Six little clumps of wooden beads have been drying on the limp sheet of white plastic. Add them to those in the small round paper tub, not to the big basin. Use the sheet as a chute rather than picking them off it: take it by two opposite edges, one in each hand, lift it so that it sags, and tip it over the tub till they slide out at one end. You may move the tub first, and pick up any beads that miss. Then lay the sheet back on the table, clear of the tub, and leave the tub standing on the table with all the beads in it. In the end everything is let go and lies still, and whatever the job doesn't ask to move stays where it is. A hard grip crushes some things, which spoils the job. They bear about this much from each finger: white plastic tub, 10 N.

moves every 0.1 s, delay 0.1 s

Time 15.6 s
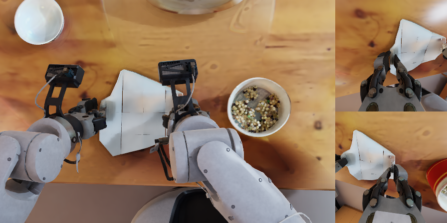C582 R481709263477592533597520511007e548654184 L437710263521592534598480494008e390632173

R503514498 L498512500
R502506498 L500504500
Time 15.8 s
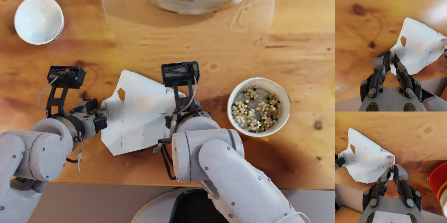C582 R482713263478592533597520511007e548654183 L436713263520592533598481494008e391633173

hold
hold
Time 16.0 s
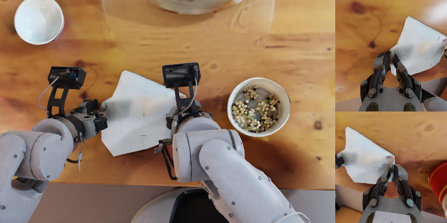C582 R482714263478592533597519511007e548654183 L436714263520592533598481494008e391633173

hold
hold
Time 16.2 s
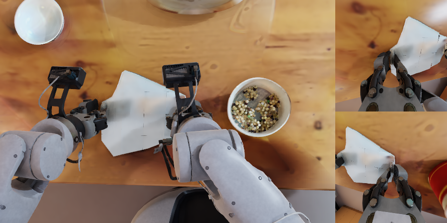C582 R482714263478592533597520511007e548654183 L436714263520592533598481494008e391633173

hold
hold
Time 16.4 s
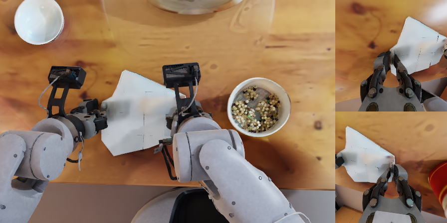C582 R482714263478592533597520511007e548654183 L436714263520592533598480494008e391633173

hold
R500500500500500500523 L500500500500500500523
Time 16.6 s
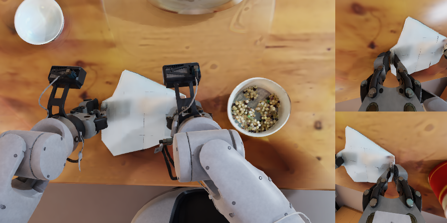C582 R482714263478592533597520511007e548654183 L436714263520592533598480494008e391633173

R500500500500500500523 L500500500500500500523
R500500500500500500519 L500500500500500500518
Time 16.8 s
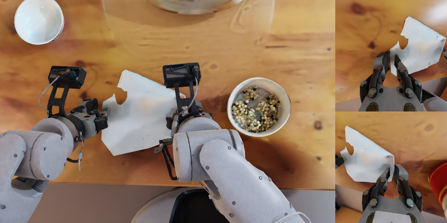C582 R482714263478592533597520511018e548654183 L436714263521592533598480494019e391633173

hold
hold
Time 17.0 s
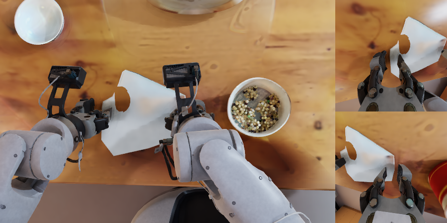C582 R482714263478592533597520511029e548654183 L436714263521592533598480494029e391633173

hold
hold
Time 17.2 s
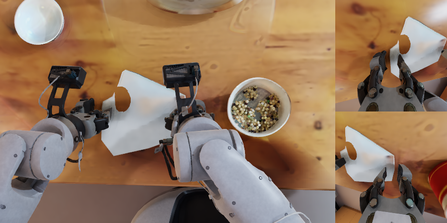C582 R482714263478592533597520511029e548654183 L436714263521592533598480494029e391633173

R501490500 L499490500
R502479500 L498479500
R508465502 L490466501
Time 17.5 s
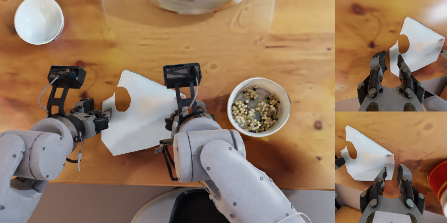C582 R482712262478592532597520511029e548654183 L436711263521592533598480494029e390633173

R514458503 L484460500
R519455504 L479457500
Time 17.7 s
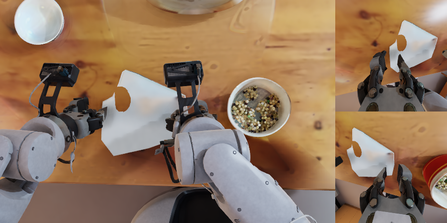C582 R484705262478592532597520511029e550654184 L434704263521592533598480494029e387630173

R521456503 L478458499
R518464503e507500503 L481466499
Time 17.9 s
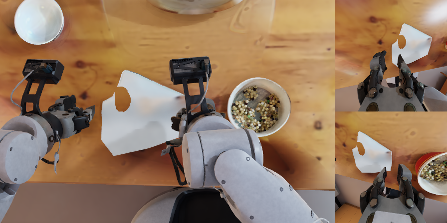C582 R488697262478592531597520511029e553654185 L431696263521592533598480494029e384626172

R514472504e543489541 L485473500e493490494
R506485501 L492486499e498497495
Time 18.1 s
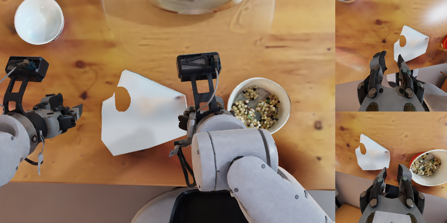C582 R490690262477592531597521510029e557654188 L427689263521592533598480494029e381623171

R512495508503498496500 L497495500
R503499503
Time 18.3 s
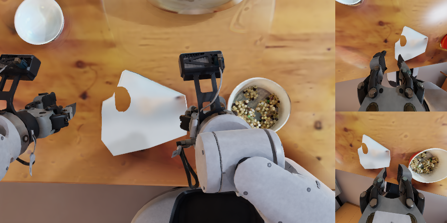C582 R492688263477592532597520511029e565652195 L426687263520592534598481494029e381622170

hold
hold
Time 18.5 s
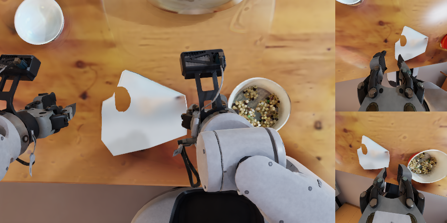C582 R493687263478592533597520511029e565652196 L426687263520592534598481494029e381622170

hold
hold
